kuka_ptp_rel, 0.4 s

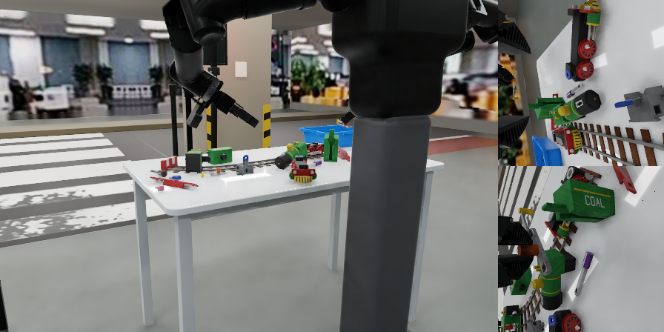R joints 117 -97 -81 -145 107 -23 36, 343 -169 189, 62 35 -70, -60 79 -13, 13. L joints -45 73 -71 -92 -143 19 57, 393 218 195, 1 -83 -56, 98 -9 15, 67. Camera -729 828 344, 86 -46 -23, -47 -88 0

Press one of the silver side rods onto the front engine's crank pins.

R: PTP_REL {A1 6.53, A2 11.46, A3 7.60, A4 6.39, A5 8.65, A6 20.00, A7 -9.53}
R: GRIP(0.0)
L: GRIP(66.6)
